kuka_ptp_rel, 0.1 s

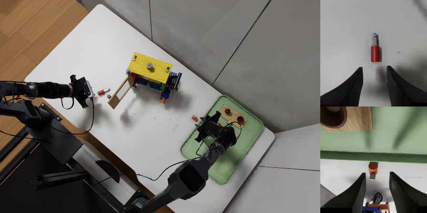R joints -11 133 -96 33 62 61, 455 -275 53, 7 49 -87, -100 -1 -9, 35. L joints -17 83 -15 41 -5 -34, 234 221 75, 45 -21 -87, -43 -90 -1, 35. Camera 204 -239 1191, 16 14 -98, 64 -77 0

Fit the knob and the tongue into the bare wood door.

R: PTP_REL {A1 -0.07, A2 0.15, A3 -0.16, A4 0.11, A5 0.19, A6 0.02}
R: GRIP(35.9)
L: PTP_REL {A1 0.18, A2 0.83, A3 -0.11, A4 -2.97, A5 -0.65, A6 3.32}
L: GRIP(35.7)
